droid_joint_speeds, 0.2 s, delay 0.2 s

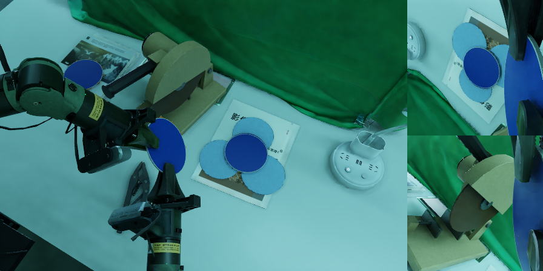R joints 47 76 -16 18 -61 -47, 281 -86 238, 86 51 4, 39 -70 60, 3. L joints -50 97 -98 -5 60 105, 301 -41 279, 31 -51 -80, -40 70 -60, 9. Camera 106 -265 829, 41 23 -88, 50 -87 1

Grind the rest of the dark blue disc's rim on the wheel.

[-0.02, 0.01, 0.01, -0.02, -0.01, 0.02, 1.00, 0.00, 0.00, -0.01, 0.00, 0.02, 0.00, 0.74]
